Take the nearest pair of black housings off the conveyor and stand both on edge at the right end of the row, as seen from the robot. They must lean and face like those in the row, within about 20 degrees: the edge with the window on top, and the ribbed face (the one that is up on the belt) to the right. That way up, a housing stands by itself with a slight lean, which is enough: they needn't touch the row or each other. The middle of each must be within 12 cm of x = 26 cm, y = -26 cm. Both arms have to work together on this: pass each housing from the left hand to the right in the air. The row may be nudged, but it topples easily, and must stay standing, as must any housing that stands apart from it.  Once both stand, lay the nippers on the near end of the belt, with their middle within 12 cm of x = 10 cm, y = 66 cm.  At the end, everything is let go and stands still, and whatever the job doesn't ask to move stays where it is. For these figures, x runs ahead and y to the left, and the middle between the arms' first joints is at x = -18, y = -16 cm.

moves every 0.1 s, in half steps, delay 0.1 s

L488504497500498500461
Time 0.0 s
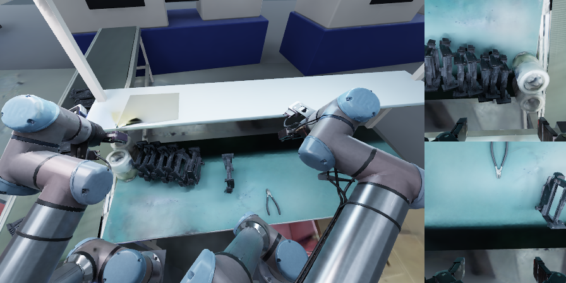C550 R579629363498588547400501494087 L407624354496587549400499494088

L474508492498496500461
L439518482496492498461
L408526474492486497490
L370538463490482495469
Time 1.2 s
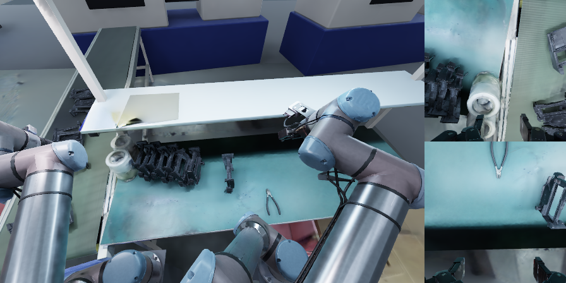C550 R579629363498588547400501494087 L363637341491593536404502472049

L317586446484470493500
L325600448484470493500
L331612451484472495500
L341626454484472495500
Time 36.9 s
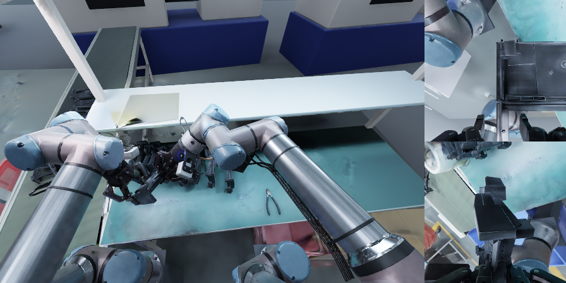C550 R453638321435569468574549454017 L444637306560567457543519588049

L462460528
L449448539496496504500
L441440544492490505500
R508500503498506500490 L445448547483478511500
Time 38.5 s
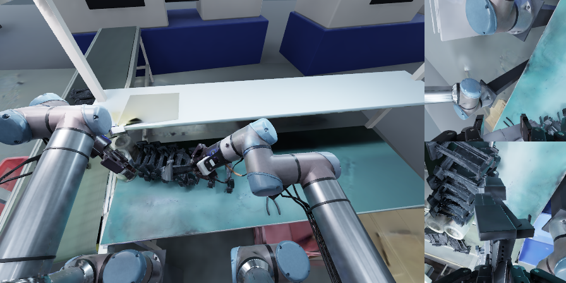C550 R480637333426567506519528406017 L433631324565569467464566566049

R625504552468598496490 L496524536444422536500
R625508554468598496490 L496524536444422536500
R624510558468598496490 L494524538444422536500
R622516564468598498490 L496524536444422536500
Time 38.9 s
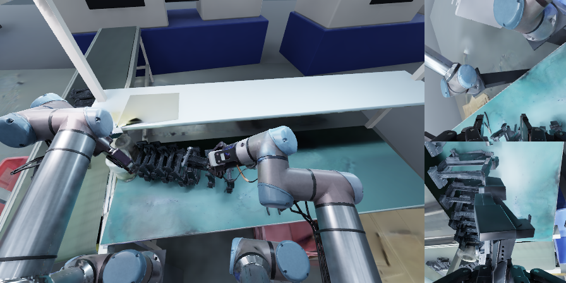C550 R495637339434571525479515403017 L432634328564571472437570533049

R622520568468598498490 L496524536442422536500
R619526574468600498490 L496524536442424536500
R619530578468600498490 L496524536442424536500
R617536586468600496490 L496524536444424536500
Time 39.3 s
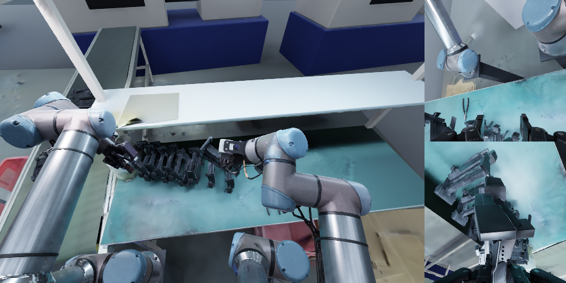C550 R509640347449576540442504418017 L432636332562574475422563494049

R616542590468600496490 L496524536444422536500
R612548596468598496490 L496522536444422536500
R610552597470596496490 L496524536444422536500
R604560595472592498490 L496524536444422536500
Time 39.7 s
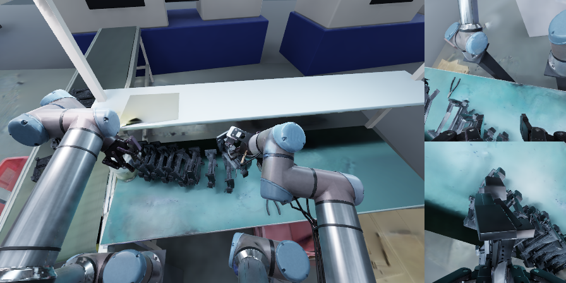C550 R523645358468583546414495449017 L431639337558578476422544455049

R598568593474586498490 L496522536444424536500
R585588582478574499490 L496520536448428535500
R573606573480562497490 L496518532450434533500
R556630558486546497490 L496516526460446527500
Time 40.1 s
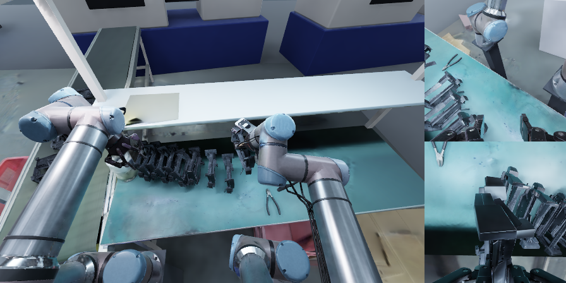C550 R535653369486588545402492484017 L431641341554580475437519425049

R543652545488534497490 L497512520469458522500
R530666532492520499490 L497508514481472515500
R521676523496512500490 L497506508490484507500
R511670515498506500490 L500504506494492504500
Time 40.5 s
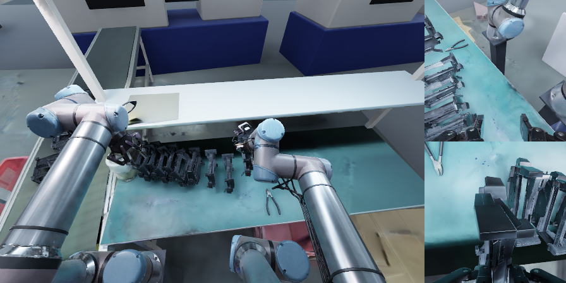C550 R540670376493591542400493500017 L430643343551582474452502412049

R505662510
R500638506
R496616502
R494586500
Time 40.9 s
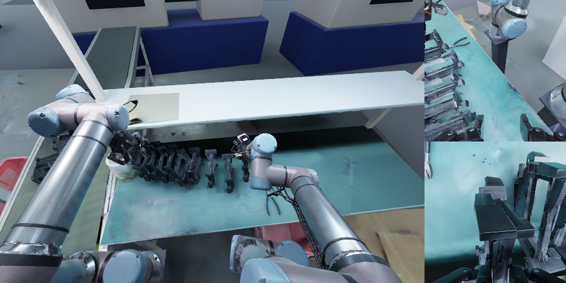C550 R541689378494591542400493502017 L430643344551582473454500411049

R494562498
R496540498
R496524498
R498512498
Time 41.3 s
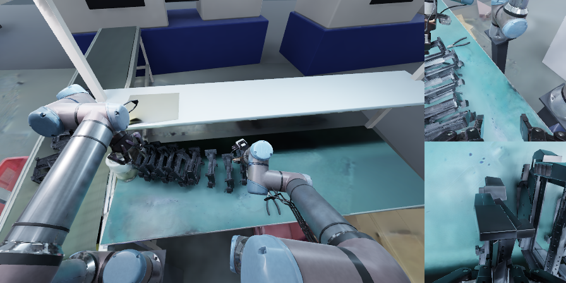C550 R541697378494591542400493502017 L430643344551582473454499411049

R500506498
R500504498
hold
hold
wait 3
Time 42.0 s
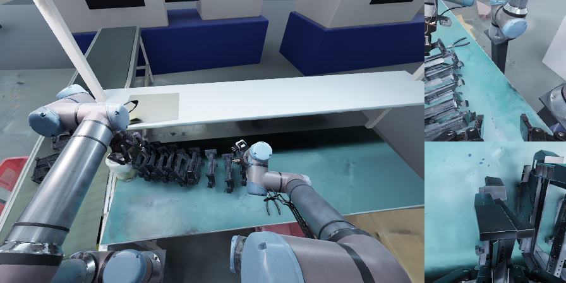C550 R540699377494591542400493502017 L430643344551582473454500411049

hold
R500502500
hold
R500508500
R498512500
R498514500500500502490
R498516500
R498514500
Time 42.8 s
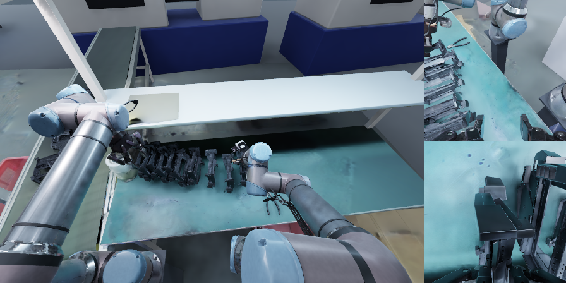C550 R540700377494591541400493502017 L430643344551582473454500411049

R500512500
R500508500
R500506500
hold
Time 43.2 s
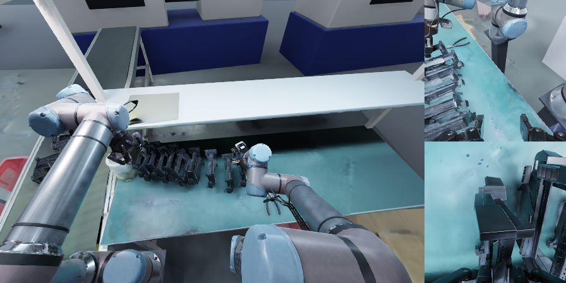C550 R540701377494591541400492502017 L430643344551582473454500411049

hold
hold
hold
hold
R502498500500500502526
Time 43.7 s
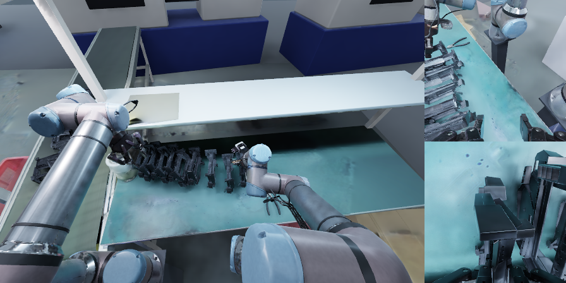C550 R540702377493591541400492502017 L430643344551582473454500411049

R502498500500500502526
R500498498500500502526
R500498498500500500526
R500492498500500500525
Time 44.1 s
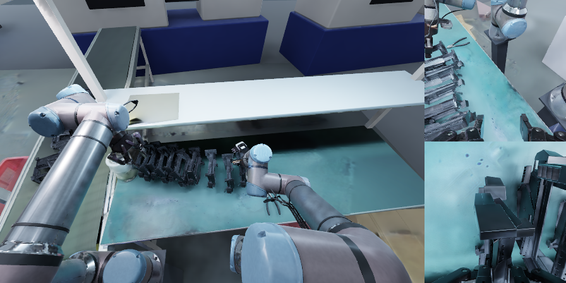C550 R540702377493591541400491502026 L430643344551582473454500411049

R500488498500500500509
R500468498
R500450498
R500422494
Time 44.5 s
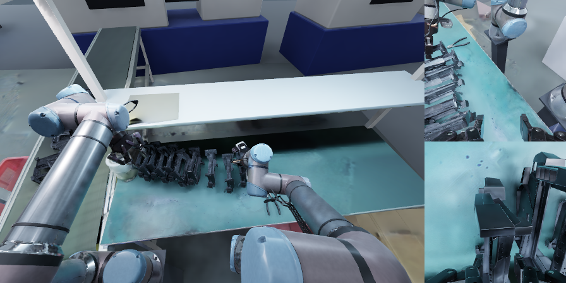C550 R540700377493591541400491502043 L430643344551582473454500411049

R501400490
R505380478
R508366468498498498500
R524372445494498498500
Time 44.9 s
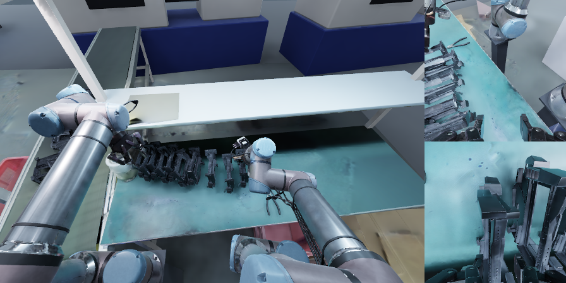C550 R540689375493591541400491502043 L430643344551582473454500411049

R539384426490498497500
R563418398484496497500
R582450377478496495500
R597484362474494494500
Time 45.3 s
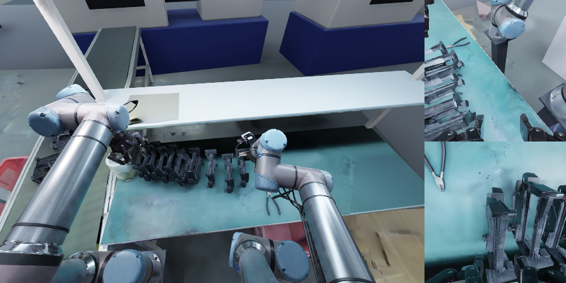C550 R545676367493592537400492501043 L430643344551582473454500411049

R608508353470494494500
R608532355468494494500
R605552359468492494500
R599572372468492494500
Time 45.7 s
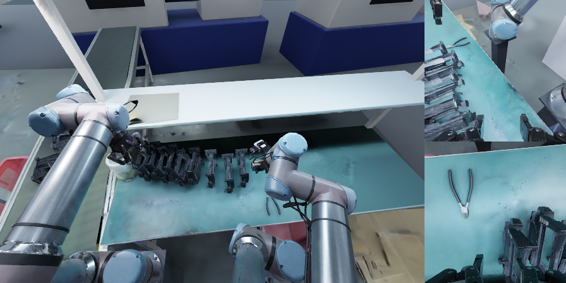C550 R558676350495596526400495500043 L430643344551582473454500411049

R592588386468492494500
R582606403470494494500
R576620417470494494500
R567624432474494496500
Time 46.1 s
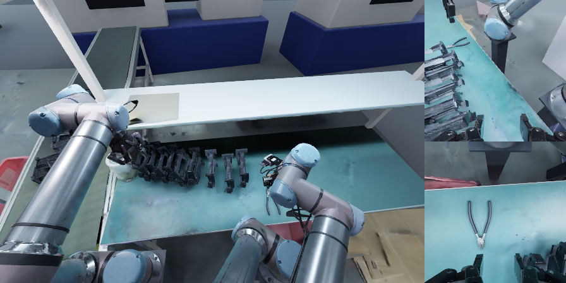C550 R569686336497599513400498497043 L430643344551582473454500411049

R560622446476496496500
R545602459480496497500
R534582470484496497500
R521554479490498497500
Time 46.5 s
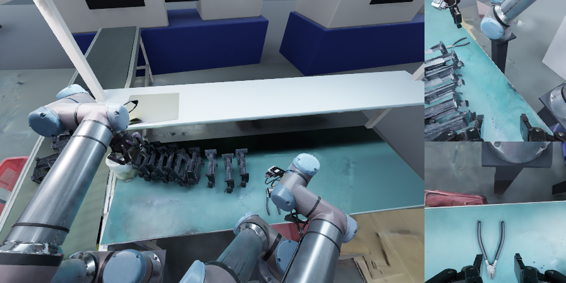C550 R577700329499600503400499495043 L430643344551582473454500411049

R513532489494498498500
R508516495
R504508496
R502504498
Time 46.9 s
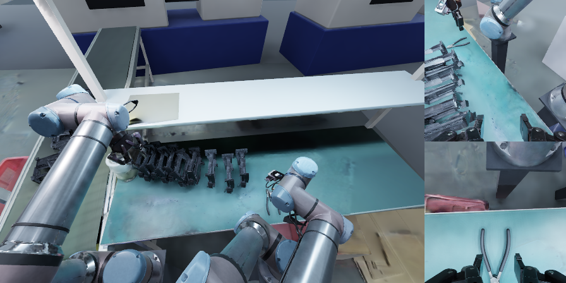C550 R579705327499600500400499494043 L430643344551582473454500411049

hold
hold
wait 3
R500508500500500500540
R500516500500500500540
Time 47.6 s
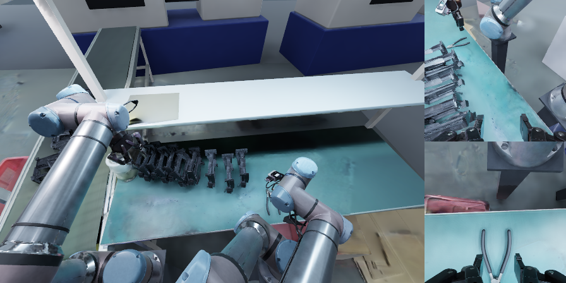C550 R579705327500600500400500494043 L430643344551582473454500411049

R502538502500500500540
R502556502500500500540
R502578502500502500536
R502594500500502500521
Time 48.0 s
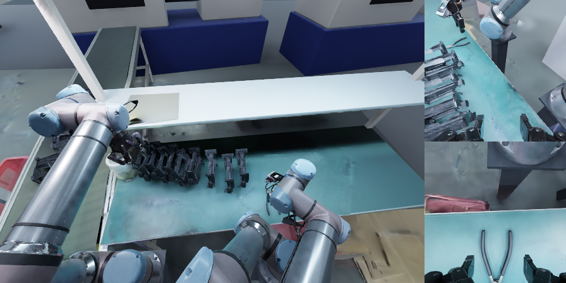C550 R579709327500600500400500494073 L430643344551582473454500411049

R502598500500502500507
R502596500
R500586500
R500576498
